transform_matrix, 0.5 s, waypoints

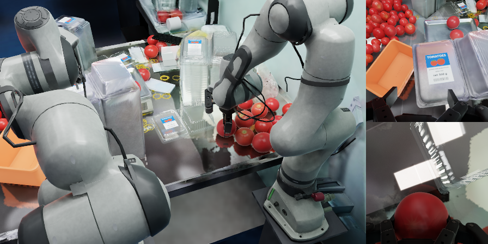R 380 -231 25, 0 0 -100, 94 -35 0, 71. L 353 350 390, 49 0 -87, -1 -100 -1, 88. Camera -538 251 1007, 70 -22 -68, -31 -95 0
right matrix: 0.346 0.938 0.000 0.380 0.938 -0.346 -0.004 -0.231 -0.004 0.001 -1.000 0.025; gripper: 0.071
left matrix: 0.873 -0.013 0.488 0.353 -0.016 -1.000 0.002 0.350 0.488 -0.009 -0.873 0.390; gripper: 0.088

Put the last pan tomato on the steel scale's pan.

right matrix: 0.347 0.938 -0.006 0.381 0.938 -0.347 0.006 -0.226 0.004 -0.008 -1.000 0.065; gripper: 0.031
